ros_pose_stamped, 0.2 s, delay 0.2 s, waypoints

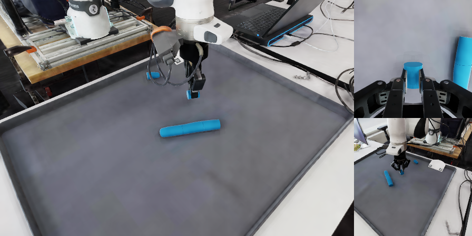R 567 31 55, 9 -2 -100, 87 -48 9, 19. Camera 926 -347 478, -53 46 -71, 65 76 1
pose: {position: {x: 0.5666, y: 0.0309, z: 0.0547}, orientation: {x: 0.861, y: 0.507, z: 0.032, w: 0.032}}
gripper: {position: 0.0190}

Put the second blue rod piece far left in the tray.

pose: {position: {x: 0.5352, y: 0.0328, z: 0.0377}, orientation: {x: 0.862, y: 0.507, z: 0.015, w: -0.008}}
gripper: {position: 0.0002}
